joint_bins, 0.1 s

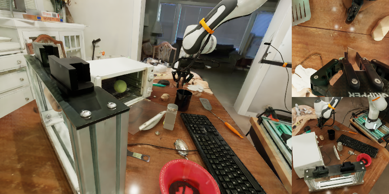R joints -12 29 -15 -116 13 145 31, 538 -275 69, 1 -1 -100, 92 39 1, 21. Camera 466 588 384, 28 -85 -45, -93 -36 11

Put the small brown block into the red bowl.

127 128 129 128 128 128 128 0
